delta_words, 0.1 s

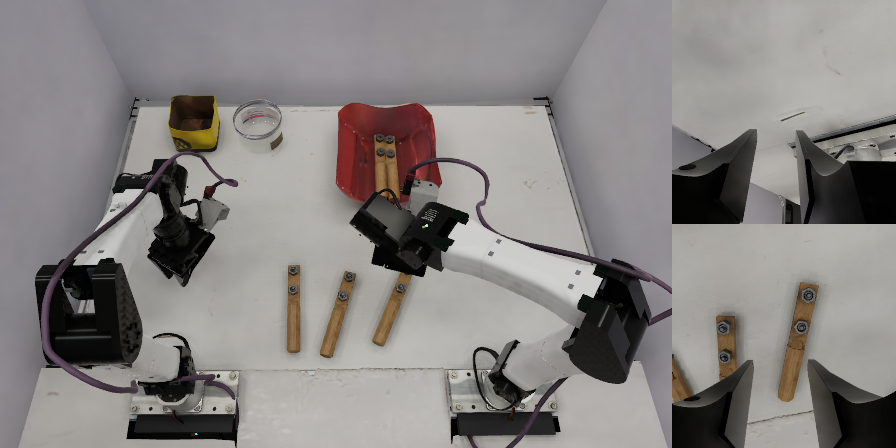R 116 818 378, 8 85 51, 97 5 -23, 45. L -315 875 374, -1 100 -1, 86 0 -50, 34. Camera 978, 0 87 49, 100 0 0

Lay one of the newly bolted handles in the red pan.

R right 12 down 41 near 23 tipaway 1 cw 7 tipright 4 open 1 L open 1
